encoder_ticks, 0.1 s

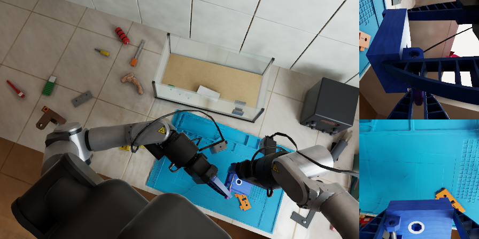R joints -109 -59 106 -106 60 -55 127, 308 -85 108, -15 20 -97, 31 -92 -24, 78. L joints -13 35 -31 -113 -77 -55 -114, 236 -76 129, -7 -98 -18, 15 -19 97, 12. Camera 127 12 1055, 21 17 -96, 64 -77 0
803,1381,3257,842,2727,1422,3488,78,1897,2446,1695,765,1167,1426,756,12

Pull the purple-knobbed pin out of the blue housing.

803,1381,3257,842,2727,1422,3488,37,1904,2448,1689,754,1160,1431,750,0
